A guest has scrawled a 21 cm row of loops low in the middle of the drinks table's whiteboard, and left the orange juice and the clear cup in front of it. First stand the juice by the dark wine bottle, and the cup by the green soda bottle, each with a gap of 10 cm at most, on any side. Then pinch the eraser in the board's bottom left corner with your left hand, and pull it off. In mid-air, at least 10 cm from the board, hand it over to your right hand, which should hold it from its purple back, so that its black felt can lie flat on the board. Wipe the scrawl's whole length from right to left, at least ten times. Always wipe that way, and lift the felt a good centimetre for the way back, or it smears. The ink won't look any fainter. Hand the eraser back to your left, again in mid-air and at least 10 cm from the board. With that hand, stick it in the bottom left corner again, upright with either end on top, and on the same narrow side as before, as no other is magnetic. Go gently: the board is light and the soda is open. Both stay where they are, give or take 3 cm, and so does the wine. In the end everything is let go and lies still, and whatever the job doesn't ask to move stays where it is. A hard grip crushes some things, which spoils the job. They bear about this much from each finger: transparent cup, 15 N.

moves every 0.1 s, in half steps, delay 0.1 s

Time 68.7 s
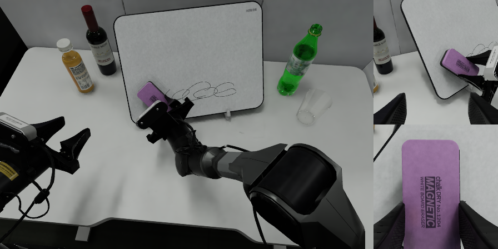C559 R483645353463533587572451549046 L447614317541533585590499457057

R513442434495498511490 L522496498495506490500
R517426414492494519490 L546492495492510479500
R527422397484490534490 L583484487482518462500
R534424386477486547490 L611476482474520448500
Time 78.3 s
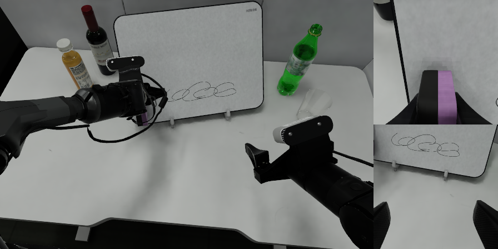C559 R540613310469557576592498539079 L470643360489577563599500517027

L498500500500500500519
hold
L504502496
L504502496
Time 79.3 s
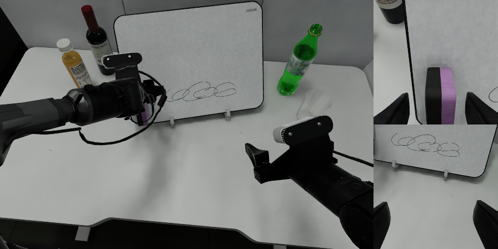C559 R540613310469557576592498539079 L470635356489576564598499518053

L462486426477538496505
L445510438481550490500
L447516453492556483500
L446502470512550483500
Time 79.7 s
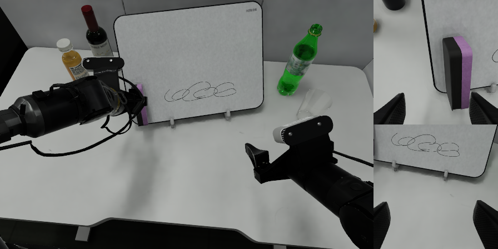C559 R540613310469557576592498539079 L462632344502583556600498500059

L446488480526544483500
L432472489543532489500
L421462494554522496500
L428462500551510503500
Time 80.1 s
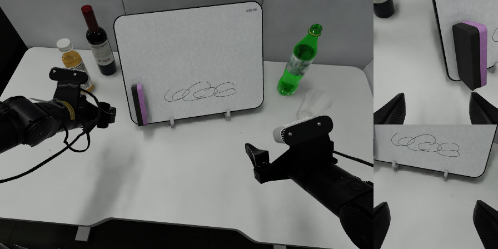C559 R540613310469557576592498539079 L450631339521574564597492476059

L438466503545502505500
L464476506528500503500
L487484505516500500500
L499490506508500499500
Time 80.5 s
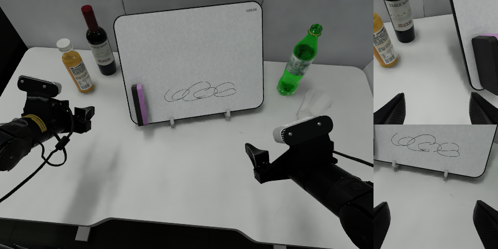C559 R540613310469557576592498539079 L441627338521561577596500474059

L502492504
L502494504
L502494504
L502496504
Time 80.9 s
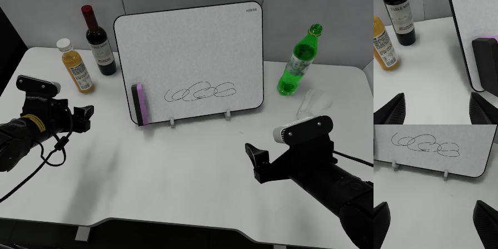C559 R540613310469557576592498539079 L440626338521559578596500473059

hold
hold
hold
hold
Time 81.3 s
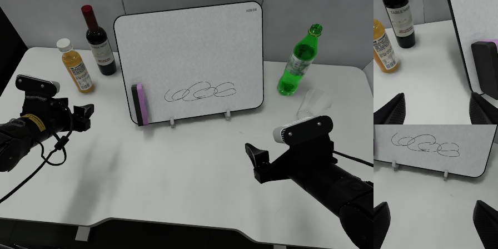C559 R540613310469557576592498539079 L441625339522558578596500473059

hold
hold
hold
hold
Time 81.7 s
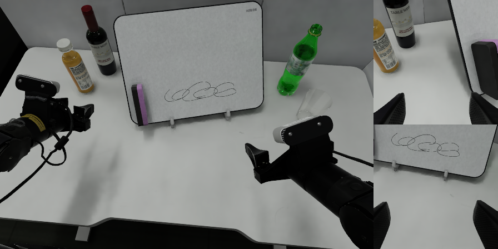C559 R540613310469557576592498539079 L441625339522558578596500473059

hold
hold
hold
hold
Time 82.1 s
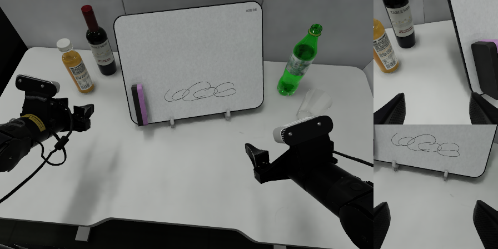C559 R540613310469557576592498539079 L441625339522558578596500473059

hold
hold
hold
hold
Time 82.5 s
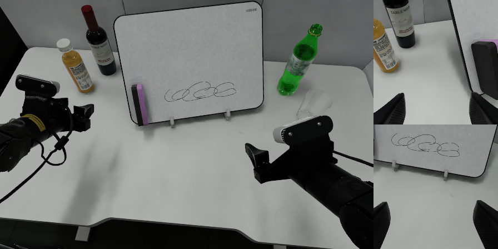C559 R540613310469557576592498539079 L441625339522558578596500473059

done
